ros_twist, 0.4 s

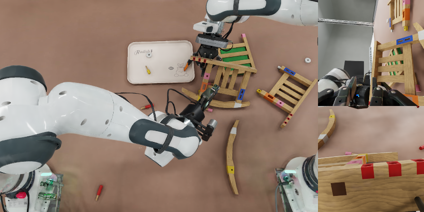R 430 -167 60, -70 18 -70, 21 98 3, 0. L 295 -182 178, 75 -65 -13, -13 4 -99, 28. Camera -82 7 1034, 35 2 -94, -1 -100 -2

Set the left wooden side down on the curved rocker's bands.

right_twist: {linear: {x: 0.000, y: 0.000, z: 0.000}, angular: {x: 0.00, y: 0.00, z: 0.00}}
right_gripper: {position: 0.000}
left_twist: {linear: {x: 0.084, y: -0.079, z: -0.009}, angular: {x: 0.26, y: 0.59, z: 0.20}}
left_gripper: {position: 0.028}
